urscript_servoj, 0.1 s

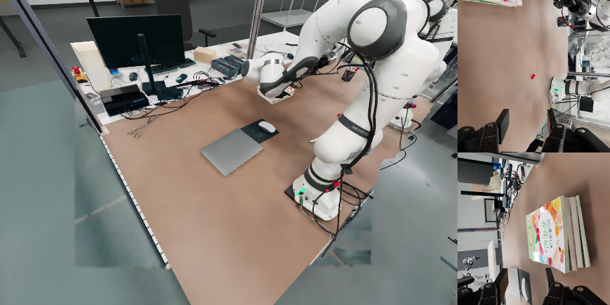R joints -10 25 27 -121 98 138 -55, 595 -201 178, 30 87 -40, -10 -39 -91, 50. L joints -14 3 8 -135 -65 102 48, 407 258 260, -26 -87 -43, -12 -41 90, 51. Camera -49 1145 767, 46 -47 -76, -63 -77 9
servoj([-0.1778, 0.4334, 0.4773, -2.1137, 1.7126, 2.4109, -0.9604]) # right
rq_move(111) # right
servoj([-0.2446, 0.0503, 0.1369, -2.3595, -1.1427, 1.7778, 0.8317]) # left
rq_move(108) # left

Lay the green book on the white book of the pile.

servoj([-0.2156, 0.3174, 0.4559, -2.1890, 1.5593, 2.3263, -0.8265]) # right
rq_move(109) # left
